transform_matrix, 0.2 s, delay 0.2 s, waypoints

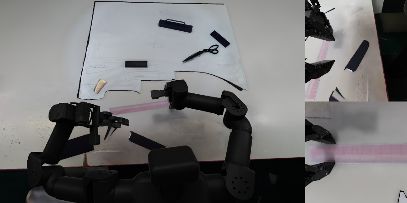R 493 -69 9, 0 0 -100, 100 10 0, 52. L 310 201 191, 0 -58 -82, 0 82 -58, 55. Camera 52 52 1141, 37 -1 -93, -4 -100 -1
right matrix: -0.099 0.995 0.003 0.493 0.995 0.099 0.004 -0.069 0.004 0.004 -1.000 0.009; gripper: 0.052
left matrix: -1.000 0.002 -0.001 0.310 0.002 0.816 -0.578 0.201 0.000 -0.578 -0.816 0.191; gripper: 0.055

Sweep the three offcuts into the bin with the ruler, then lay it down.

right matrix: -0.280 0.953 0.119 0.488 0.960 0.278 0.036 -0.064 0.001 0.124 -0.992 0.049; gripper: 0.011
left gripper: 0.054
